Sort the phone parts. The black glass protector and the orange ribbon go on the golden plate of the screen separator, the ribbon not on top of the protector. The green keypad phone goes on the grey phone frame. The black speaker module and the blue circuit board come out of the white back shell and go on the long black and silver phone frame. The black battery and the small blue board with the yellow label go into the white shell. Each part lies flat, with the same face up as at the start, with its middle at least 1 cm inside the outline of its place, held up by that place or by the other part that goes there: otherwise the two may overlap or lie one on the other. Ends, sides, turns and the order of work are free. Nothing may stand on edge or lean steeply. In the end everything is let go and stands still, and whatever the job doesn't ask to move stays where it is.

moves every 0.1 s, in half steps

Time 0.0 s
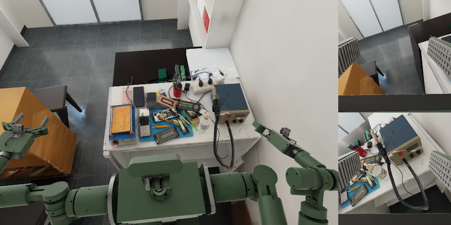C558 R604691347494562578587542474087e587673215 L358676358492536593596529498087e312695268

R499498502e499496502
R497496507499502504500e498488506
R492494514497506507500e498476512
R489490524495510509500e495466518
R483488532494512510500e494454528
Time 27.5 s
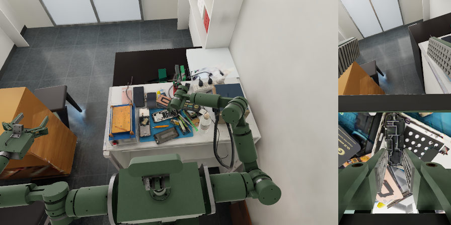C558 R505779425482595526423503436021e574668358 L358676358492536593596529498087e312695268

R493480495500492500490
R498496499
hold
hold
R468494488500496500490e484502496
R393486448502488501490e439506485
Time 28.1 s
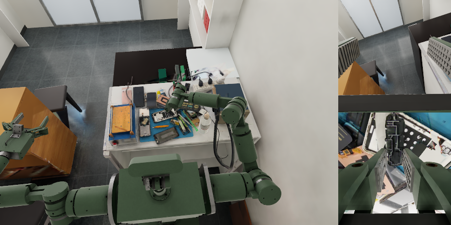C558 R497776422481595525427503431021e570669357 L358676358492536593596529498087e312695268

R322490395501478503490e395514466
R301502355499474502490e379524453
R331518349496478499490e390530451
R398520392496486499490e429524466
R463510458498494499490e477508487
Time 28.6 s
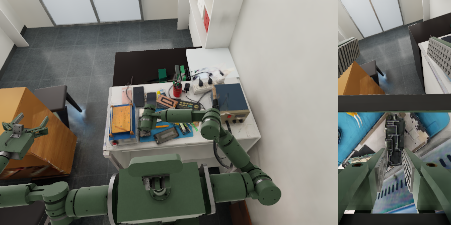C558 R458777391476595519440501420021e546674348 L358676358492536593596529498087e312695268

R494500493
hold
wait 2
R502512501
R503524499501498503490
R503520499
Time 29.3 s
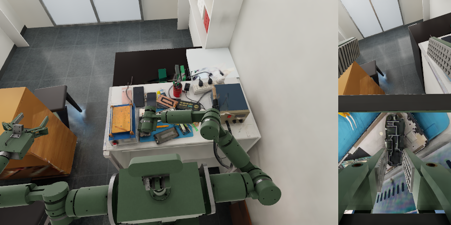C558 R458780390475595519441501419021e546675348 L358676358492536593596529498087e312695268

R504510501
R500506500
R500502500500500500514
R500500500500500500508
R500500500500500500506e493494491
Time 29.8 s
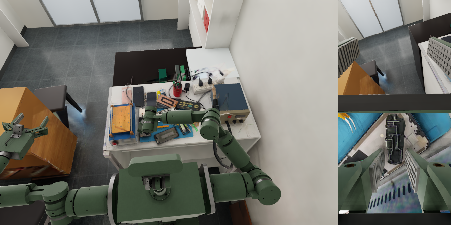C558 R458782390475595519441501419029e547675348 L358676358492536593596529498087e312695268

Re493492491
R504494500
R505488498
R508476495
R512466490
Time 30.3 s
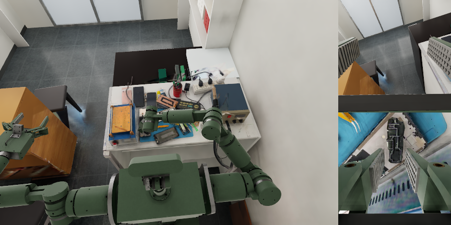C558 R460778389475595519442501419029e548671347 L358676358492536593596529498087e312695268

R520452486
R524440481
R514464491e509464478
R502492501e495486485
hold
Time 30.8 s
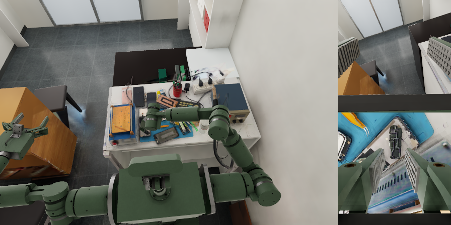C558 R463769387475595519441501419029e552663344 L358676358492536593596529498087e312695268

hold
hold
R518500515500498500500e512494502
R566504551503494499500e548484521
R625518582504492500500e591478537
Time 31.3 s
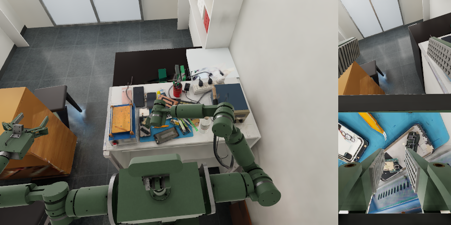C558 R474770395475595520445503417029e559661347 L358676358492536593596529498087e312695268

R665536585500492500500e619480542
R678552562496492500500e627490538
R653556531495494502500e610498527
R599540510496498500500e570502514
R538514502e524502505
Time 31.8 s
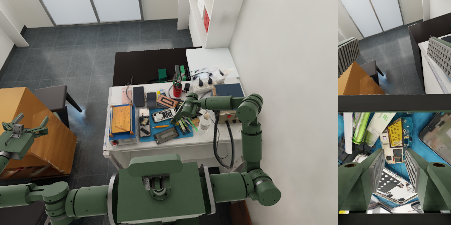C558 R509782406473595516450500414029e585659354 L358676358492536593596529498087e312695268

R506502500
R499500502
hold
hold
hold
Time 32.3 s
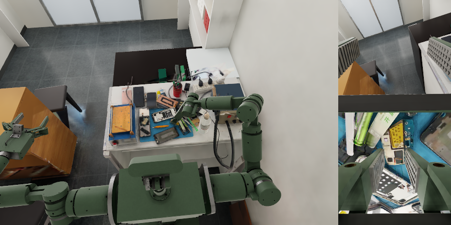C558 R510782406473595516450500414029e585660355 L358676358492536593596529498087e312695268

R489500500497496497472
R477500498495492492472
R471500497494492489484
R475500499495494492500
R475506499497498492500
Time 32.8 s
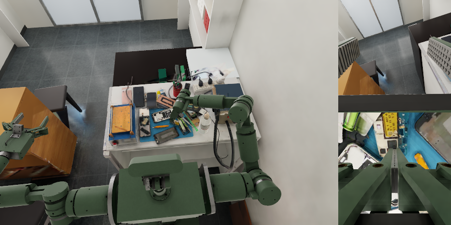C558 R505782406479597511455500411000e578664357 L358676358492536593596529498087e312695268

R475508499495500490500
R473508498493500491500
R474510496495500492500
R485508501
R493504506
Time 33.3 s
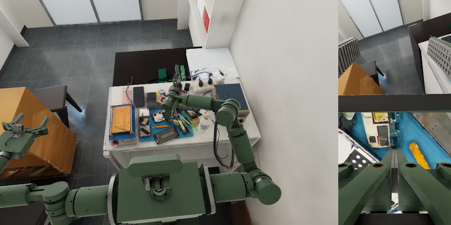C558 R499784406487599507454500411000e567672358 L358676358492536593596529498087e312695268

R496502509
R498500512
R496500509
R496500509
R498500506
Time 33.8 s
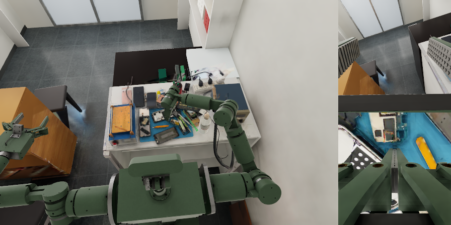C558 R498784408487599506454500411000e566674359 L358676358492536593596529498087e312695268

hold
R505496493
R508492486
R505494491
R509498499501500503500
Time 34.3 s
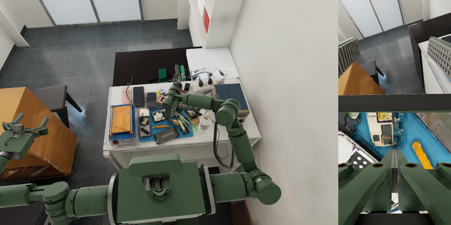C558 R500783406487599507455500411000e568672358 L358676358492536593596529498087e312695268

R513498501502500505500
R515498499502500505500
R513500501
R511500500501500503500e511482494
R511500500502500505500e514480492
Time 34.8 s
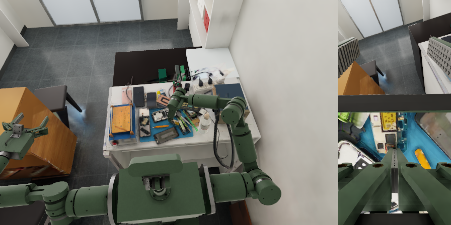C558 R503783406483598508455500411000e573668358 L358676358492536593596529498087e312695268

R510498502
R508498501501502503500
R508500501
R508500501501500503500
R504500500
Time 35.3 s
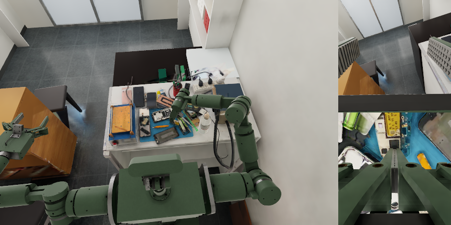C558 R505783407480598510455500411000e576665357 L358676358492536593596529498087e312695268

R506498500
R506498500501500503500
R504500500
R504500500
R504500501502500501500
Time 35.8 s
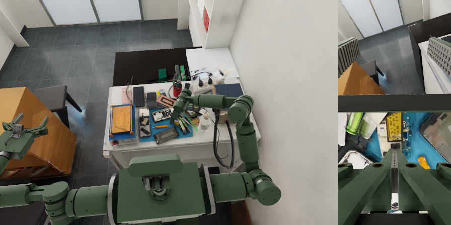C558 R506783406479597510455500411000e578664357 L358676358492536593596529498087e312695268

R504500501
R504500500501500503500
R504500500
R506498500
R506498502501502503500
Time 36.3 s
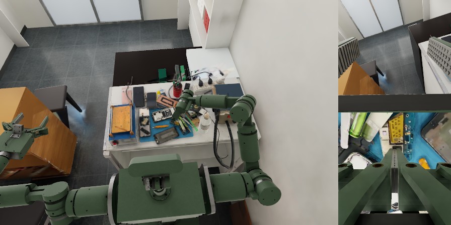C558 R507783407477597512455500411000e580663357 L358676358492536593596529498087e312695268

R504500501
hold
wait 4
R500502500
R500504500
R500504500
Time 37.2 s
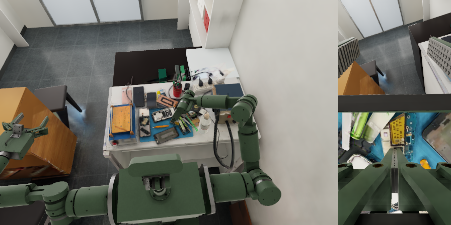C558 R508783407477596512454500411000e581663356 L358676358492536593596529498087e312695268

hold
R500504500
hold
R501504498
hold
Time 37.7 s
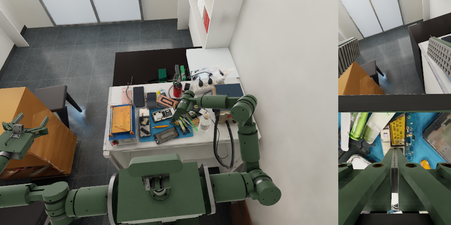C558 R508784407476596512454500411000e581663357 L358676358492536593596529498087e312695268

R500500500
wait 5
R496500499
R494500500
R496500500
R496500500
R494500500
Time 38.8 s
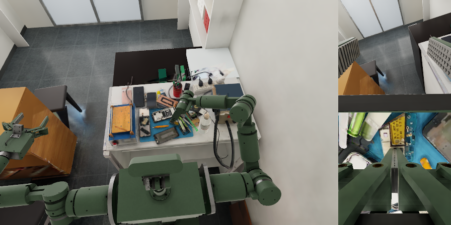C558 R507784407477596512454500411000e580663357 L358676358492536593596529498087e312695268

R494500500
R496500500
hold
R496500499
R496500499
